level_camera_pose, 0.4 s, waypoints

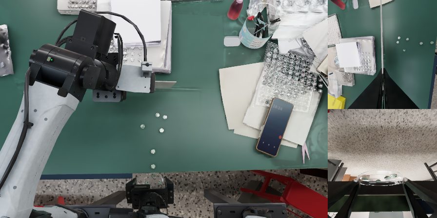R -41 840 -40, -2 85 53, -100 0 -3, 92. L -96 586 205, 26 94 23, -2 25 -97, 1. Camera 797, 0 97 23, 100 0 0
R490710240498585553400500497092 L476646301526594523498525403001

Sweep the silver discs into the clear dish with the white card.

R489710240498585553400500497088 L477645304528593525498526404000
